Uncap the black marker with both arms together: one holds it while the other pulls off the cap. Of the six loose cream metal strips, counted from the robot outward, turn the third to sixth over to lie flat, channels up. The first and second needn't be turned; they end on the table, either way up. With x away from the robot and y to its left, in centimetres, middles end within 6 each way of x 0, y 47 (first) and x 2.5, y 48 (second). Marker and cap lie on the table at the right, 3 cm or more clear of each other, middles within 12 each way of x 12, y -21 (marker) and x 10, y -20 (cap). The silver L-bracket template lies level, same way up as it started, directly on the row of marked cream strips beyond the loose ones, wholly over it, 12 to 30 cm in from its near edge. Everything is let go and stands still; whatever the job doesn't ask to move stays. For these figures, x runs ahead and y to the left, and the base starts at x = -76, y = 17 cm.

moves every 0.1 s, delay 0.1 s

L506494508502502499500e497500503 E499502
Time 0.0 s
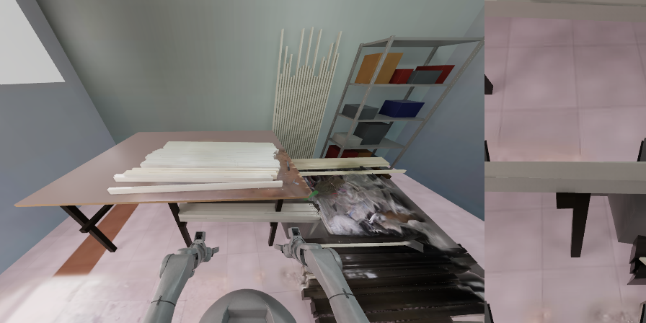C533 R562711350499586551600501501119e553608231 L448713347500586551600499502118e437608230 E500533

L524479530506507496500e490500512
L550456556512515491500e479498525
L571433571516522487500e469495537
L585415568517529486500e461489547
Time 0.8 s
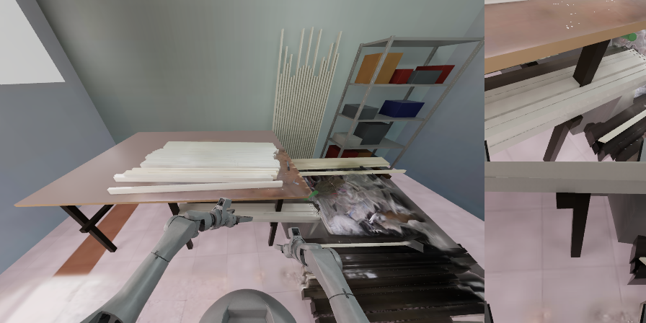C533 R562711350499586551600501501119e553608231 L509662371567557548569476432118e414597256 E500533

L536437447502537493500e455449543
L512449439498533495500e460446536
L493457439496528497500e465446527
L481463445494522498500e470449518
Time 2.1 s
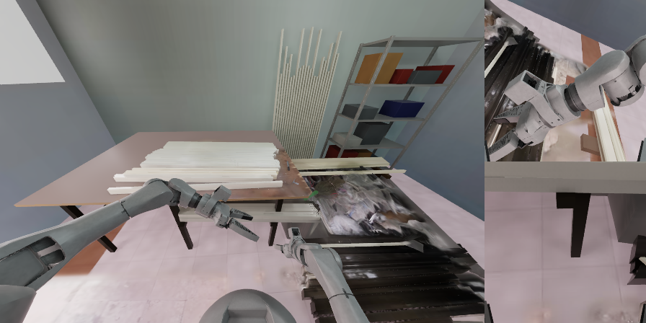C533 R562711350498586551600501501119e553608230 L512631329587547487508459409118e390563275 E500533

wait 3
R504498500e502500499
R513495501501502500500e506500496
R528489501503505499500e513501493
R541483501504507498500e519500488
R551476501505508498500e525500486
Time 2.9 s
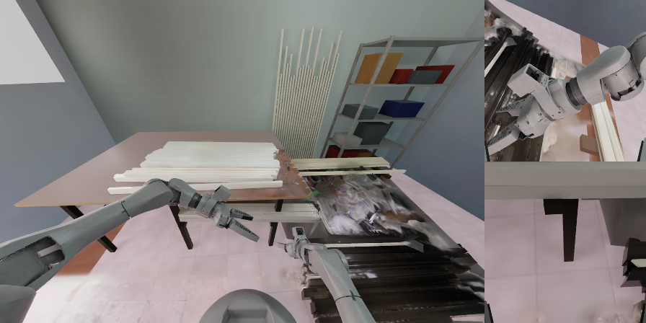C533 R573706351503584555600501493119e559608228 L512631329587547487508459409118e390563275 E500533

R556468502506508498500e530498484
R559461502507508497500e534496482
R558454502508508496500e537494481
R553447502508507497500e539491480
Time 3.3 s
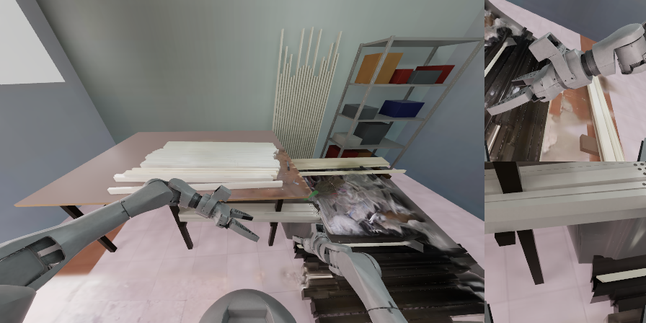C533 R596689353512577562598500481119e572606221 L512631329587547487508459409118e390563275 E500533

R545443502507505497500e540489482
R535441502507504497500e539486484
R524441501506502498500e538484484
R514444500505500498500e536483486
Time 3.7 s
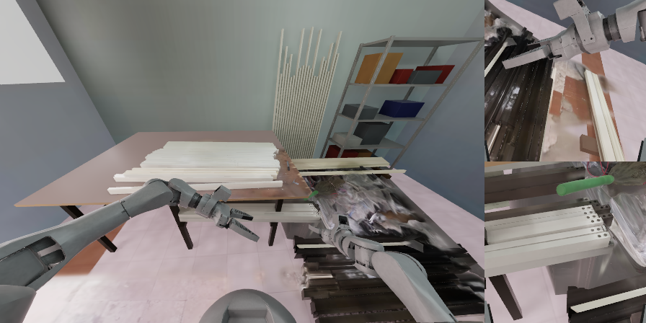C533 R609665354517571568597500475119e587601216 L512631329587547487508459409118e390563275 E500533

R505448500505498498500e533482488
R497454499504498499500e530482490
R492462497502498499500e526484494
R491470497501497499500e521486496
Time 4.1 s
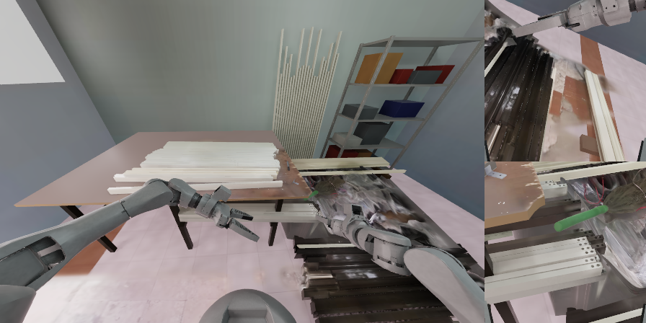C533 R608648354516567572597501477119e597595212 L512631329587547487508459409118e390563275 E500533

R491478497501497499500e515489497
R494488498e509493498
R497495499e504497499
R499498499
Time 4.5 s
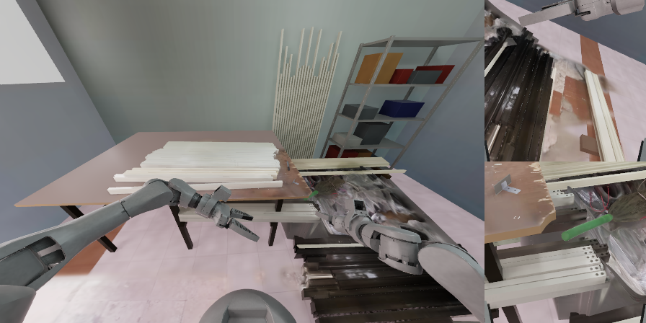C533 R606644354516567573598500479119e601593212 L512631329587547487508459409118e390563275 E500533

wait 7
B505500500
B510501500
B514501500
B518502501
B521502501
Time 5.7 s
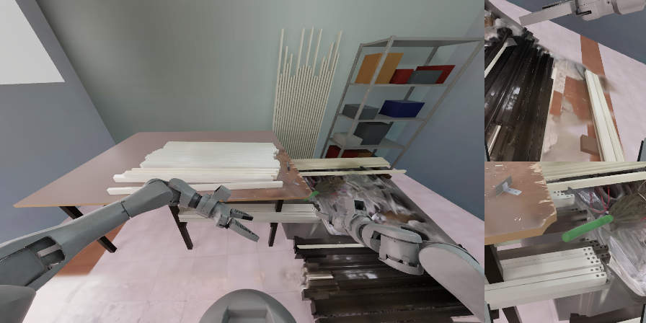C533 R607643355516567573598500479119e603593213 L513631331587547487508459409118e391563277 E500533

B522503501
B522503501
B522503501
B522504501
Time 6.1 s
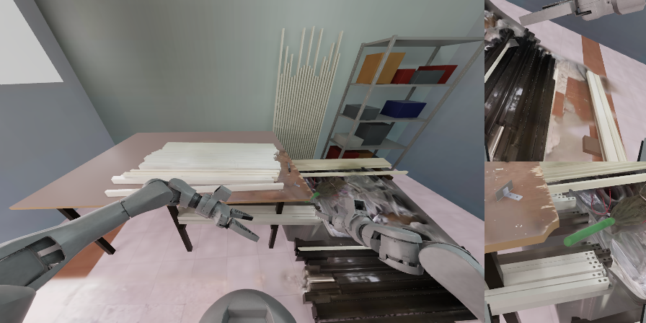C532 R605642357516567573598500479119e600591215 L511629333587547486508459409118e389562280 E500533

B522504501
B522504501
B522504501
B522504501
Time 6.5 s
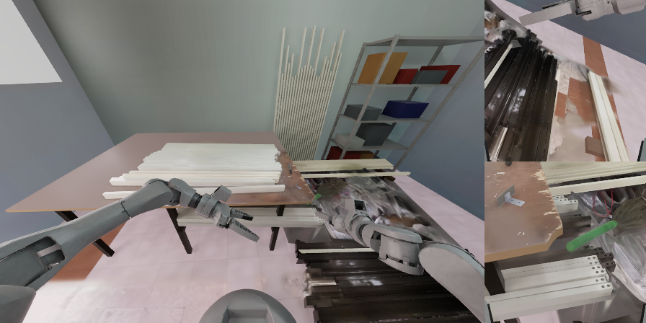C532 R607646355515567573598500480119e604595213 L514633330587547487509459409118e392566275 E500533

B522503501
B522503501
B522503501
B522504501
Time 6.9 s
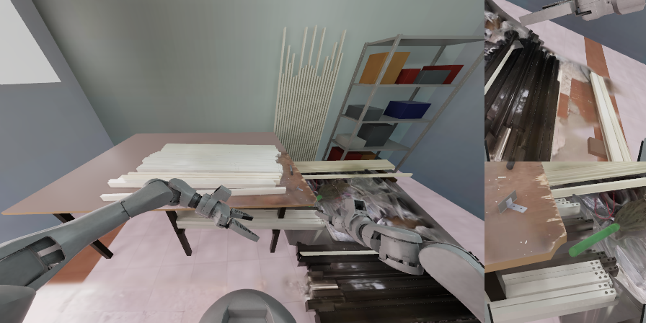C533 R607647353517567573597500478119e600596211 L513634330587547485507459409118e390567278 E500533

B522504501
B522504501
B522504501
B522504501
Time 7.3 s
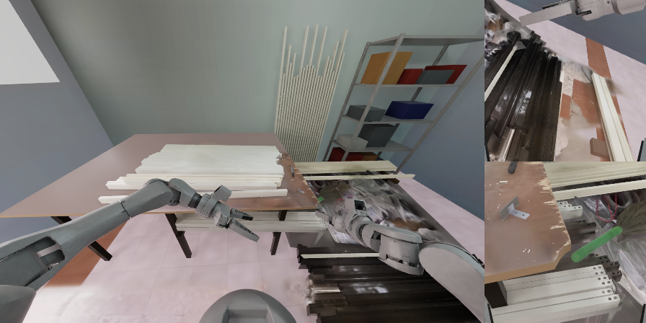C534 R610646352516567573598500479119e606595210 L516633328587547487508459409118e394566274 E500533

B522504501
B522504501
B522504502
B522503502
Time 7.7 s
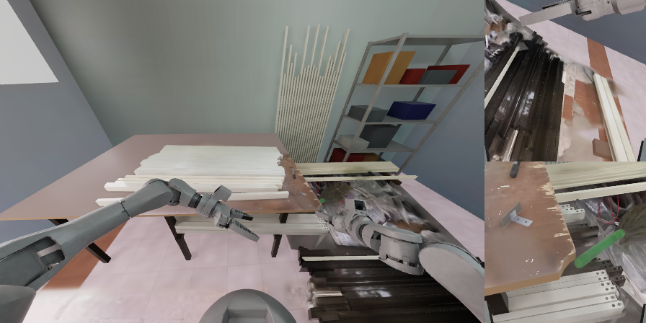C533 R607644354516567573598500479119e602593212 L513631330587547486508459409118e391564276 E500533

B522503501
B522503501
B522504501
B522504501
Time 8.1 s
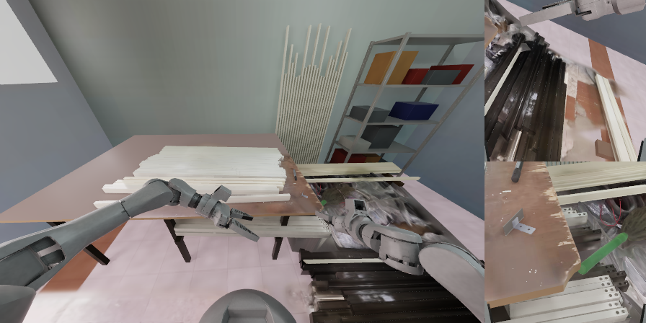C533 R607644357515567573598500480119e603593215 L513632332587547487509459409118e391564277 E500533

B522504501
B522504502
B522504501
B522504501
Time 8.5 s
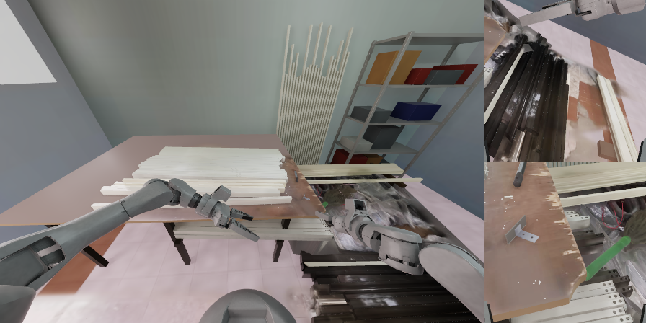C533 R605643356515567573598500480119e602592214 L512631331587547487509459409118e390563277 E500533

B522504501
B522504501
B522503501
B522503501
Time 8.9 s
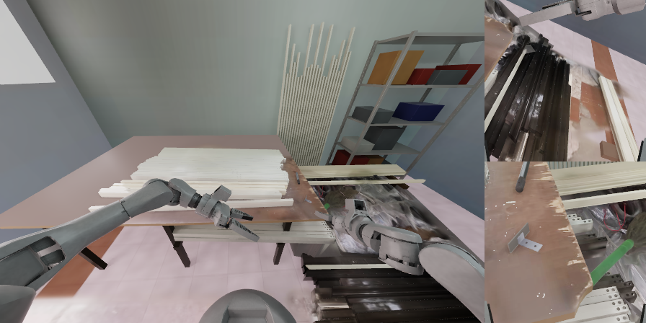C532 R604643353516567573598500479119e599592211 L511630329587547486508459409118e388563276 E500533

B522503501
B522504502
B521504502
B521504501
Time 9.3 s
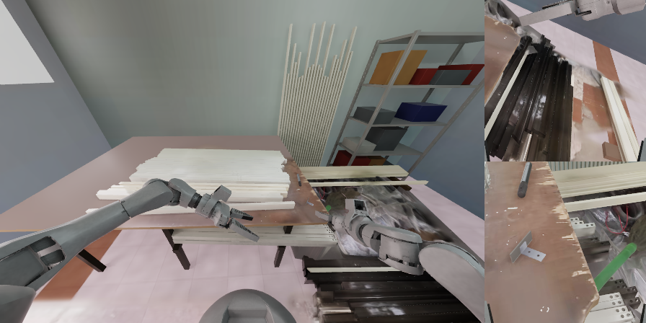C533 R604645357516567573598500479119e599594215 L510632333587547487508459409118e388565279 E500533

B522504501
B522504501
B522504501
B522504501
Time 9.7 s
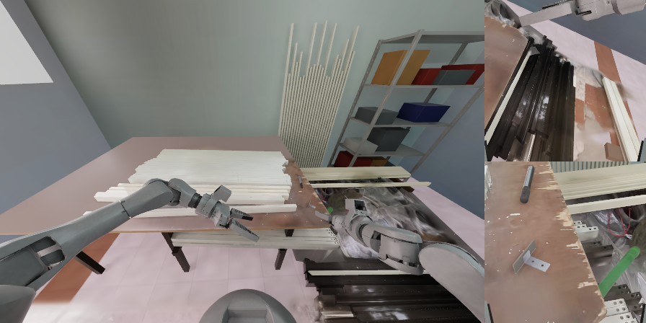C533 R606645355516567573598500479119e601594213 L513632331587547486508459409118e390565278 E500533

B522503501
B522503501
B522503502
B522504501
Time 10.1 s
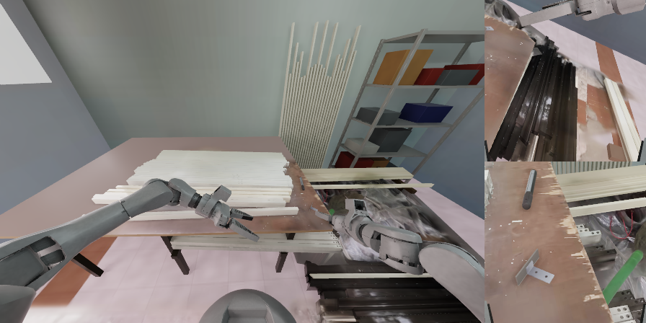C532 R604646357515567573598500479119e599595215 L510633333587547487508459409118e388566279 E500533

B522504501
B522504501
B522504501
B522504501
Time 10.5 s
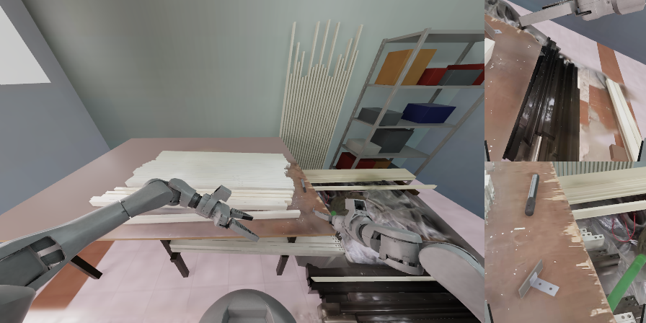C533 R602645353516567573598500479119e597594211 L508632330587547486508459409118e386565276 E500533

B522504502
B522504502
B522503501
B522503501
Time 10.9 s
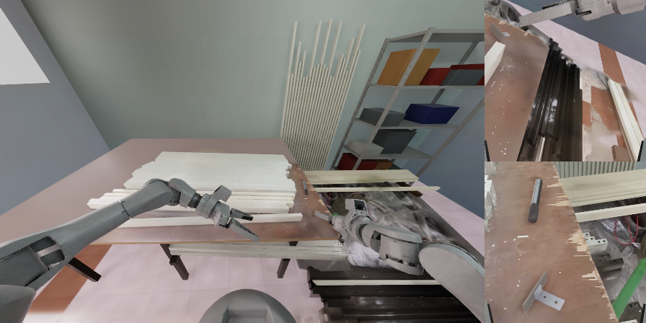C532 R604643354516567573598500479119e600592212 L511630329587547487508459409118e389563275 E500533

B522503501
B522504501
B522504501
B522504501
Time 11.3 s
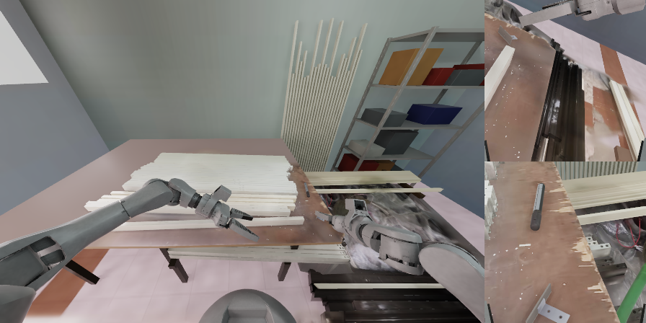C533 R608642357515567573598500480119e605591215 L515629332587547487509459409118e393562277 E500533

B522504501
B522504501
B522504501
B522504502
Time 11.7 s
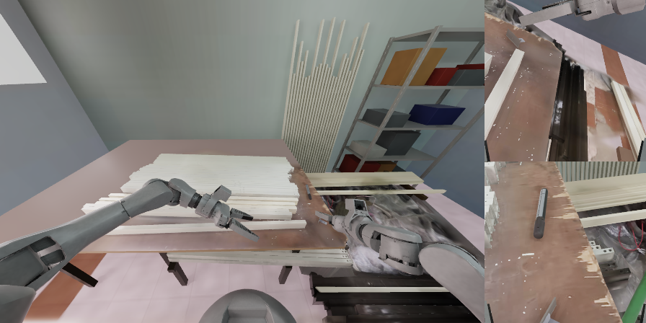C533 R610646353517567573597500478119e604595211 L516633330587547485507459409118e393566278 E500533

B522503502
B522503501
B522503501
B522504501
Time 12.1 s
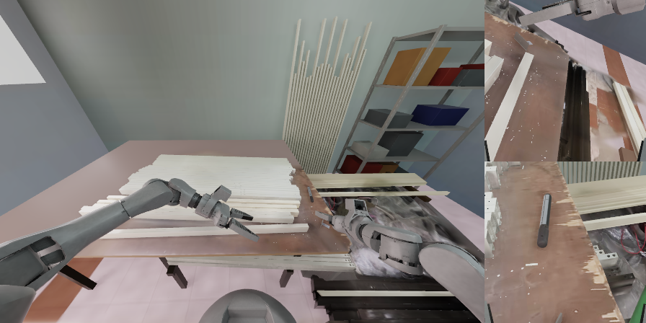C533 R609645357515567573598500480119e605594215 L515632332587547487509459409118e393565278 E500533

B522504501
B522504501
B522504501
B522504501
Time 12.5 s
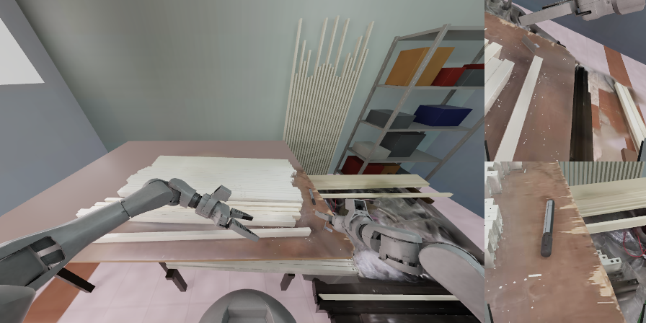C533 R603646354516567573598500479119e598595212 L509634330587547486508459409118e387566276 E500533

B522504501
B522503501
B522503501
B522503501
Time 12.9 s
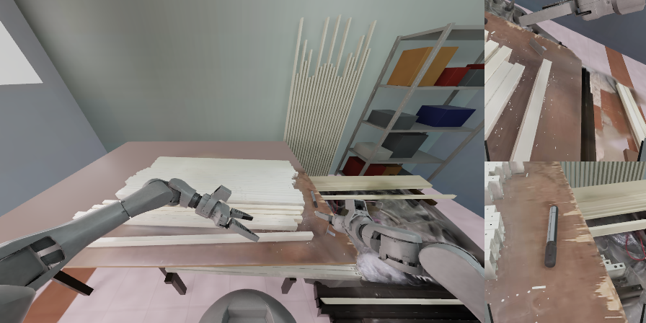C533 R607643357516567573598500478119e602592215 L514631333587547486507459409118e391563280 E500533

B522504502
B522504502
B522504501
B522504501
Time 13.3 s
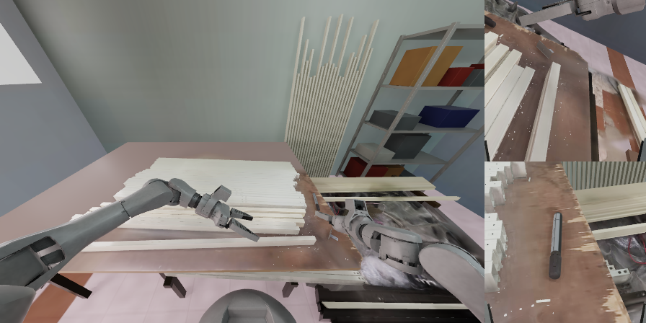C532 R607641354515567573598500480119e603590212 L513628329587547487509459409118e391561275 E500533

B522504501
B522504501
B522503501
B522503501
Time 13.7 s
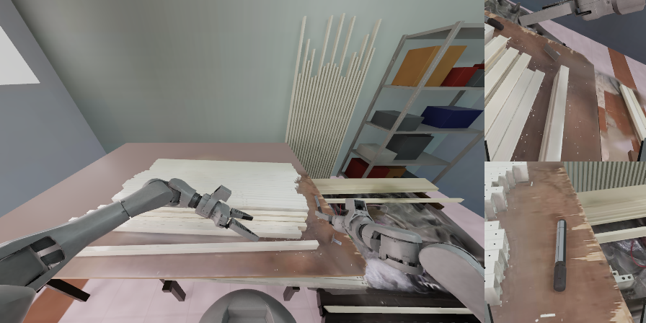C533 R607649355516567573598500479119e602598213 L514636331587547486508459409118e391569278 E500533

B517503501
B512503501
B507502501
hold
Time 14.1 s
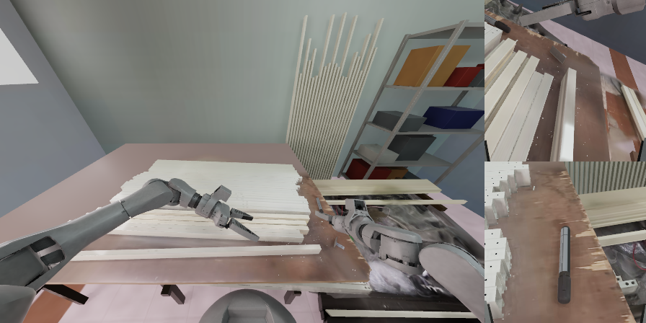C533 R606648353515567573598500480119e603597211 L513635329587547487509459409118e391568274 E500533

hold
hold
hold
R501503505496500502460
R502506510493500504460
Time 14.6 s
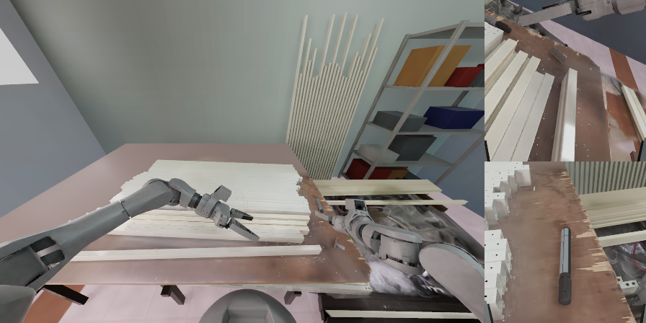C533 R606650353514569571598501480098e603598214 L513635328587547487509459409118e391568274 E500533

R506503516493500503460
R506503516493500503460
R504501512496500502468
R504501512496500502493
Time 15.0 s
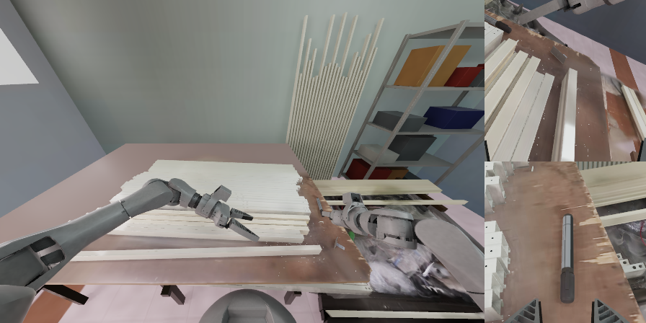C533 R608651358511576564598504479031e606599227 L513635328587547487509459409118e391568274 E500533

R502507511493500503500
R505505515492500503500e520487535
R505503515493500503500e525480532
R510499512496500501500
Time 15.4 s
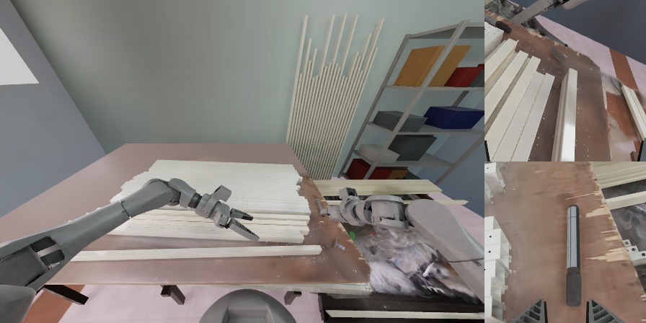C533 R607655361506583555598507479032e610597238 L513635328587547487509459409118e391568274 E500533

R507501510498500500500
R501505508498500501500
R500506508498500502500e512487510
R500505508e514485508
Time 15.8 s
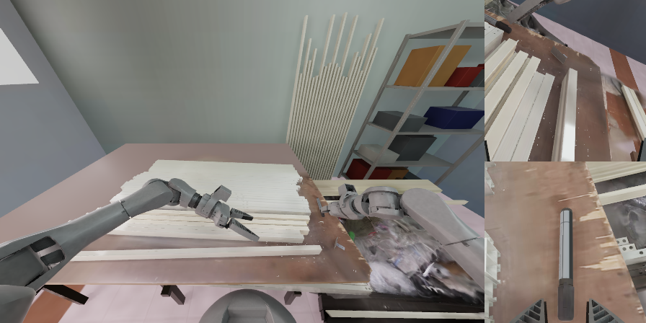C533 R608658364505585552597508479032e614594243 L513635328587547487509459409118e391568274 E500533

R505503507499500500500
R502504506498500500500
R501503506
R501501505499500501500
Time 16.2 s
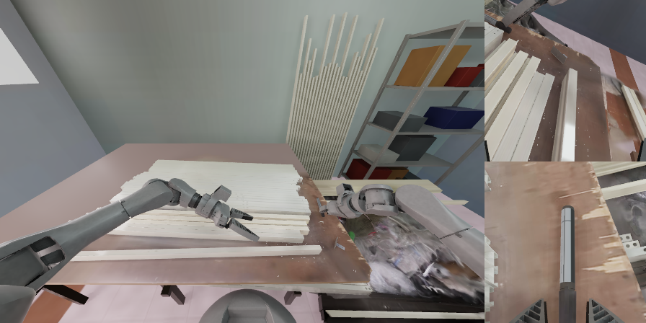C533 R609659366505586551597507478032e617590246 L513635328587547487509459409118e391568274 E500533

R500503503e506493503
R499504503e506493501
R502502504
R501502503
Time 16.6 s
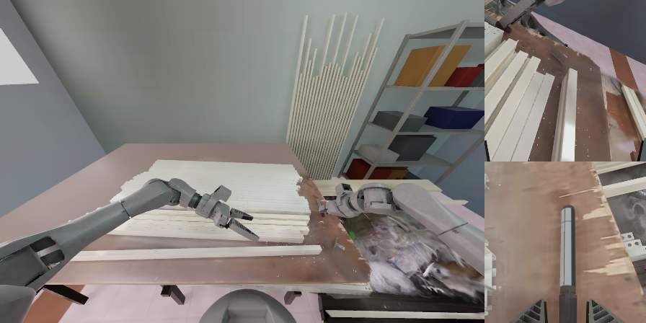C533 R609661367504587550597508478032e618589247 L513635328587547487509459409118e391568274 E500533

R501502503
R501503503
R501503503
R500502503e504495500
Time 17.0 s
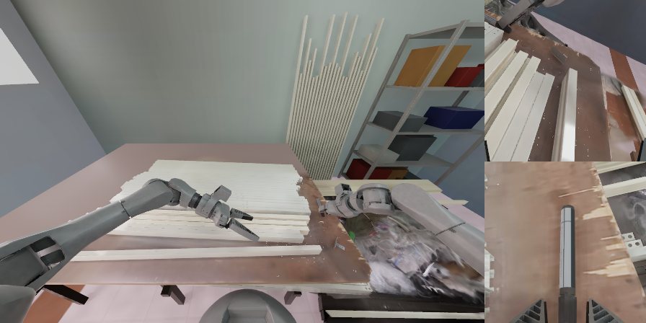C533 R609662367504587550597508479032e618589248 L513635328587547487509459409118e391568274 E500533

R500502503e504495500
R502501503
R500502503
R501502503
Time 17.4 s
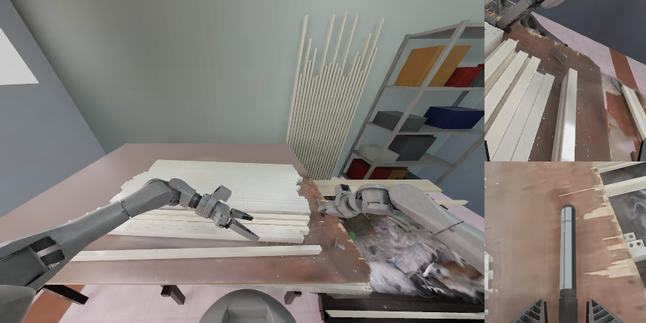C533 R609663368504587550597508478032e618588248 L513635328587547487509459409118e391568274 E500533

R501501503
R501502503
R500503503
R500502503
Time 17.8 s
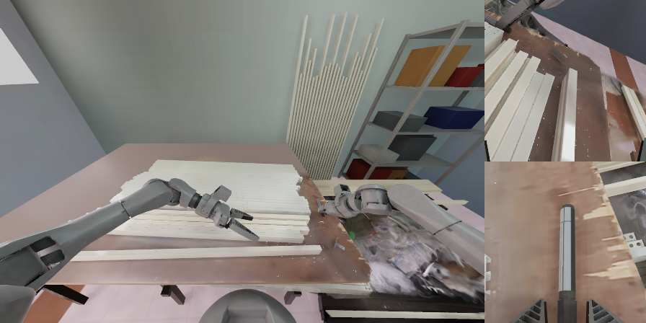C533 R609664369504587550597508478032e618588249 L513635328587547487509459409118e391568274 E500533

R500501502e503496500
Re504496499
hold
hold
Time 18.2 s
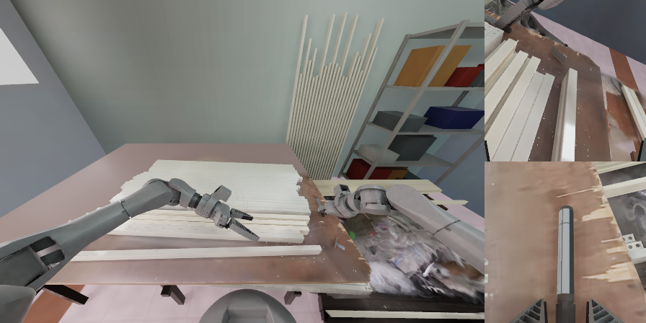C533 R610664369505586550597507478032e619587249 L513635328587547487509459409118e391568274 E500533

R498501500
hold
hold
hold
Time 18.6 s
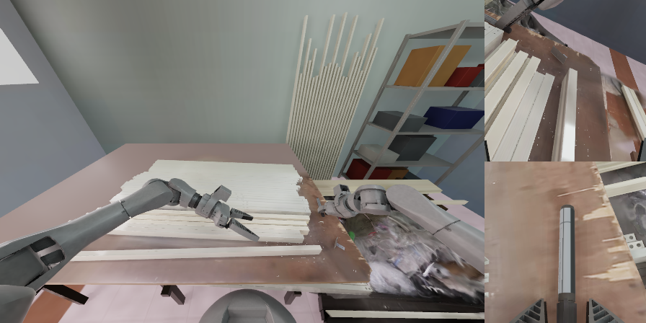C533 R610664369504587550597508478032e619587249 L513635328587547487509459409118e391568274 E500533

hold
R500499500500500500468
R500499500500500500468
R501500500500500500485
R501500500500500500485
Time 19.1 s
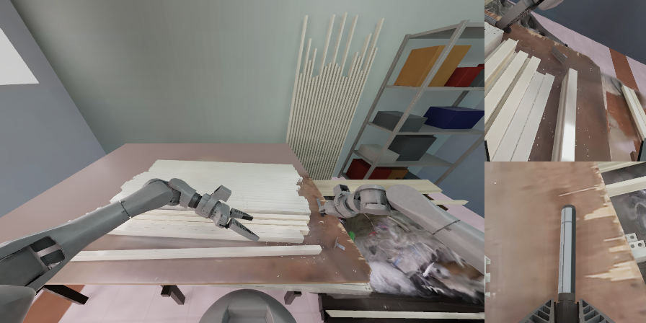C533 R609664369504587550597508478016e619587249 L513635328587547487509459409118e391568274 E500533

R501499500500500499485
R501493500
R500488499500499500490
R501484499501498500490
R501486497
